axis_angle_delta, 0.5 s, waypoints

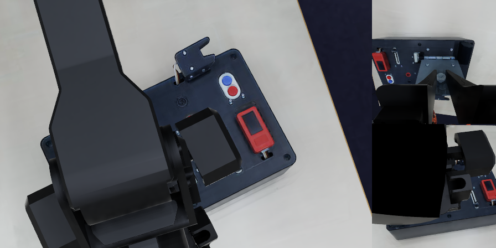R 322 2 155, -7 0 -100, 18 -98 -1, 12. Camera 405 27 764, -21 6 -98, 28 96 0

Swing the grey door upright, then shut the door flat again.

position: 1.1 0.2 0.2; rotation: -0.09 0.99 -0.14 0.3; gripper: 0.8
